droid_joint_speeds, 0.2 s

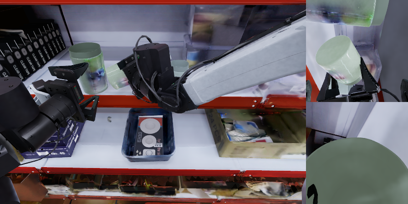R joints 55 107 64 30 25 77, 369 88 92, 86 47 -20, -1 -37 -93, 82. L joints -40 37 10 27 -24 -92, 260 181 115, 96 -28 0, 1 3 100, 98. Camera -73 6 332, 77 2 -64, 2 -100 0

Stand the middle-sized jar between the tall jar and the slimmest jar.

[-0.06, -0.01, 0.12, -0.30, -0.09, -0.66, 0.58, -0.03, -0.01, 0.03, -0.04, -0.03, 0.00, 0.00]
